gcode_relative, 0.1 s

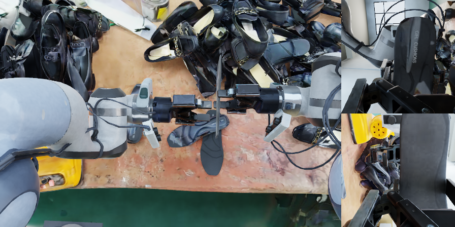R 411 -136 286, -1 100 0, -3 0 100, 70. L 376 -120 277, -3 -100 7, 1 -7 -100, 87. Camera 69 -18 952, 40 2 -92, 4 -100 0

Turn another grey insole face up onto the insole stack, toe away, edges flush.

T1 G91 G1 X-0.3 Y-0.2 Z-0.4 A0.0 B-0.1 C-0.2 S60.2
T2 G91 G1 X-0.4 Y0.0 Z-0.1 A0.0 B0.0 C0.0 S87.9
